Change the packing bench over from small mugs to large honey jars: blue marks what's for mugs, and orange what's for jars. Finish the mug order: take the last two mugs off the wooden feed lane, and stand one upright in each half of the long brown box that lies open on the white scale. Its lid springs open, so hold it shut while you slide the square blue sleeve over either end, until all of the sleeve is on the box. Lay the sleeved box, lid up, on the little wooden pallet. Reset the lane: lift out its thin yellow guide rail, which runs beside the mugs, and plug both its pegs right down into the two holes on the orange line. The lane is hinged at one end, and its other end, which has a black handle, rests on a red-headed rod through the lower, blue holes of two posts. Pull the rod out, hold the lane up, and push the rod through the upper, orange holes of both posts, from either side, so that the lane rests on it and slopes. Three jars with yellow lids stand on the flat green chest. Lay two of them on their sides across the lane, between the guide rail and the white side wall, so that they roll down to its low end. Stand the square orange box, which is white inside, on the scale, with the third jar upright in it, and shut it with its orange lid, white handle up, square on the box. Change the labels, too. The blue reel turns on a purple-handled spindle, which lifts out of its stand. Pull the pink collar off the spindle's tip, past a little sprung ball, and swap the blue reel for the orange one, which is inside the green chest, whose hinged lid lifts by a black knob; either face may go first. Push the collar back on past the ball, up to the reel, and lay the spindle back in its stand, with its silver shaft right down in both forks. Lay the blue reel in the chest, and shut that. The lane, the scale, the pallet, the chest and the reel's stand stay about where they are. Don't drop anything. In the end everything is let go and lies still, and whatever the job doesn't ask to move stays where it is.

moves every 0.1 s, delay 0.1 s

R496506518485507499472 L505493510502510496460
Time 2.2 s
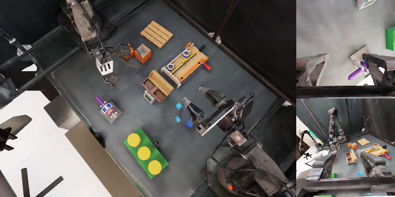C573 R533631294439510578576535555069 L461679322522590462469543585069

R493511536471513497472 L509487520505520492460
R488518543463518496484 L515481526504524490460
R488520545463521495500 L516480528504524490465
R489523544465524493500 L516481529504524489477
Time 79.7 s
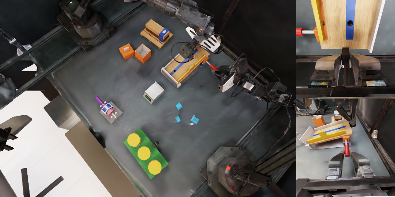C573 R574687342441541569578506563014 L562678367528593525567500425014

hold
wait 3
R499501502
R496501504
R495500506
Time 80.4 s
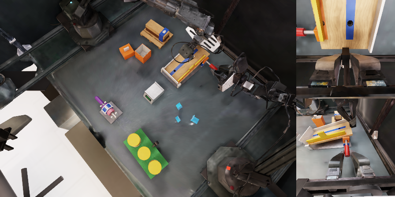C573 R573687343440541569577505563014 L562678367528593525567500425014

R494500506
R494500506
R494501506
R494500507
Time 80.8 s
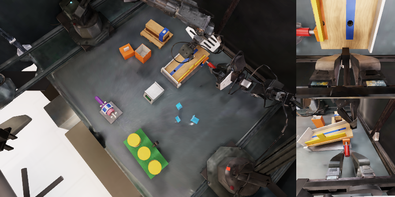C573 R572687345440541569577505564014 L562678367528593525567500425014

R494501506
R495500506
R497500503
R498500501
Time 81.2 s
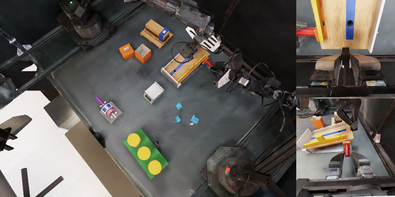C573 R570687347440541569577505564014 L562678367528593525567500425014

hold
hold
hold
hold
hold
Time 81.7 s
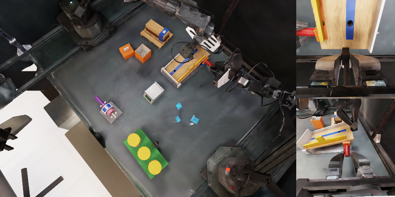C573 R570687348440541569577505563014 L562678367528593525567500425014

hold
R499500500500500501527
R500500500500501500527
R500500500500500500520
hold
R502499500
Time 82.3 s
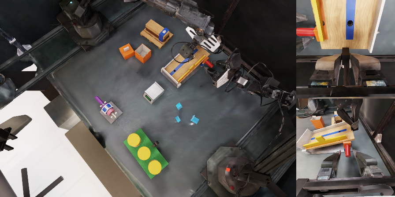C573 R569687348440542569577506563039 L562678367528593525567500425014

R502499501
R502499501
R510489486 L500502501500500501490
R518478471499499500500 L500503501499500502490
R506464459497496498500 L501504501
R489459452494493496500 L502504501498500502490
